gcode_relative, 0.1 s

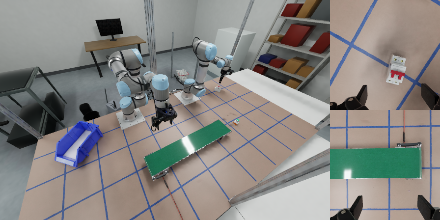R 522 -237 359, 11 0 -99, -1 -100 -1, 88. L 81 812 136, 0 0 -100, 53 -85 1, 88. Camera 923 -451 953, -63 34 -70, 48 88 0

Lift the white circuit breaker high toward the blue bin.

T2 G91 G1 X0.6 Y0.0 Z0.1
